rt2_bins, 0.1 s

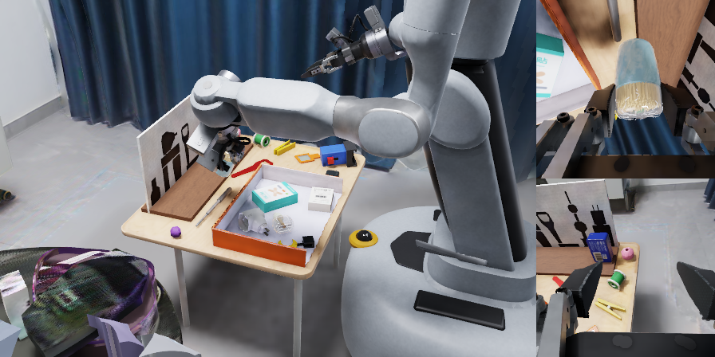R 387 -311 211, 88 14 -46, 11 -99 -10, 73. L 466 49 112, 24 -59 -77, 94 -7 34, 40. Camera -54 1102 756, 32 -80 -51, -93 -36 -1

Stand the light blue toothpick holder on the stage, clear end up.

0 128 128 128 128 128 128 64 136 126 126 122 138 136 178
